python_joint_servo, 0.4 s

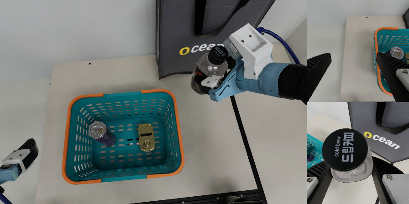R joints -4 75 -84 25 66 -35, 351 -207 304, 60 35 -72, 50 -87 -1, 66. L joints 7 45 -61 -7 68 9, 220 293 275, 69 0 -72, 0 -100 0, 95. Camera 120 -39 699, 38 -3 -92, -11 -99 -1
right.servo_j([-0.065, 1.317, -1.469, 0.442, 1.160, -0.617])
right.gripper.move(0.066)
left.servo_j([0.128, 0.787, -1.070, -0.116, 1.191, 0.156])
left.gripper.move(0.095)

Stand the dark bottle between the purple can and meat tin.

right.servo_j([0.393, 1.316, -1.502, 0.336, 1.145, -0.458])
right.gripper.move(0.026)
